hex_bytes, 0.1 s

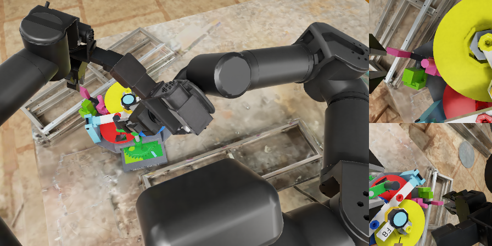R -128 540 342, -62 71 35, 49 0 87, 39. L -311 613 503, -26 96 5, -19 0 -98, 22. Camera 877, 0 86 52, 100 0 0

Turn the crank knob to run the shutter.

done
